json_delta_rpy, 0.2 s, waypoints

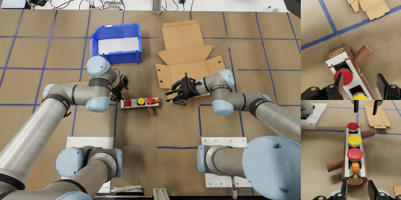R 319 -53 116, -7 77 -64, 100 9 0, 35. L 334 180 127, 1 -18 -98, 93 -36 8, 56. Camera 28 52 959, 31 -1 -95, 0 -100 1

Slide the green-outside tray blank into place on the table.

{"right": {"position": {"x": -0.1, "y": -0.4, "z": -0.1}, "rotation": {"roll": -0.1, "pitch": 0.1, "yaw": 0.0}, "grip": 0.39}, "left": {"position": {"x": 15.8, "y": 119.1, "z": -0.4}, "rotation": {"roll": -7.9, "pitch": -5.6, "yaw": -15.1}, "grip": 0.64}}
